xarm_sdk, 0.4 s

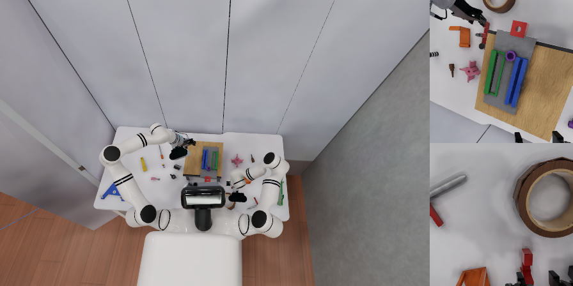R 303 -139 81, 26 0 -96, -1 100 0, 35. L 428 119 324, 31 -30 -90, -22 90 -38, 41. Camera -178 -48 1465, 48 2 -88, 6 -100 0
right.set_servo_cartesian([302.8, -139.2, 80.8, 180.0, 15.2, -179.5])
right.set_gripper_position(539)
left.set_servo_cartesian([428.4, 119.1, 324.1, -157.4, 12.1, -161.0])
left.set_gripper_position(639)

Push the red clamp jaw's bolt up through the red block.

right.set_servo_cartesian([303.2, -138.9, 35.2, 180.3, 15.1, -180.0])
right.set_gripper_position(518)
left.set_servo_cartesian([428.4, 119.1, 324.0, -157.5, 12.1, -161.1])
left.set_gripper_position(654)
